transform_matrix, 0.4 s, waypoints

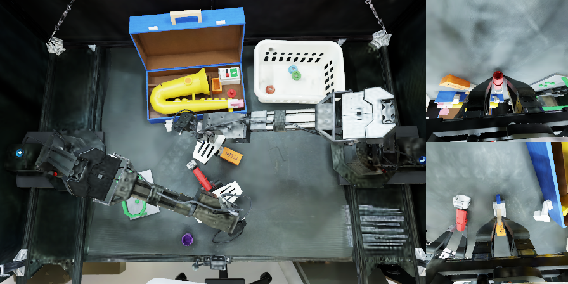R 28 3 40, -5 -3 -100, 85 -52 -3, 10. L -93 29 24, 38 27 -89, -58 82 0, 22. Camera -136 -5 860, 22 2 -98, -1 -100 -2
right matrix: 0.517 0.854 -0.053 0.028 0.855 -0.519 -0.028 0.003 -0.051 -0.031 -0.998 0.040; gripper: 0.010
left matrix: -0.724 -0.578 0.376 -0.093 -0.512 0.816 0.268 0.029 -0.462 0.002 -0.887 0.024; gripper: 0.022

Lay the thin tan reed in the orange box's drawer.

right matrix: 0.482 0.874 -0.065 0.039 0.874 -0.485 -0.040 -0.008 -0.066 -0.038 -0.997 0.032; gripper: 0.003
left matrix: -0.725 -0.577 0.377 -0.093 -0.510 0.817 0.270 0.029 -0.464 0.003 -0.886 0.024; gripper: 0.000
